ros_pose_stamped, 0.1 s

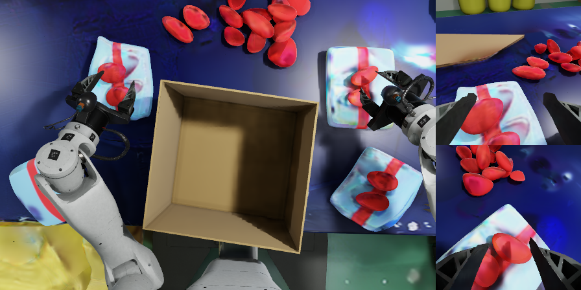R 467 -299 152, 55 34 -76, 72 -66 22, 53. L 467 293 164, 79 -25 -56, -29 -96 2, 82. Camera 336 -9 1098, -2 6 -100, 2 -100 -6
right_pose: {position: {x: 0.4673, y: -0.2986, z: 0.1525}, orientation: {x: -0.843, y: -0.410, z: -0.346, w: 0.036}}
right_gripper: {position: 0.0531}
left_pose: {position: {x: 0.4669, y: 0.2930, z: 0.1642}, orientation: {x: 0.876, y: -0.123, z: 0.460, w: 0.077}}
left_gripper: {position: 0.0822}

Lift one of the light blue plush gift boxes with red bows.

right_pose: {position: {x: 0.4713, y: -0.3025, z: 0.1519}, orientation: {x: -0.811, y: -0.502, z: -0.299, w: 0.021}}
right_gripper: {position: 0.0530}
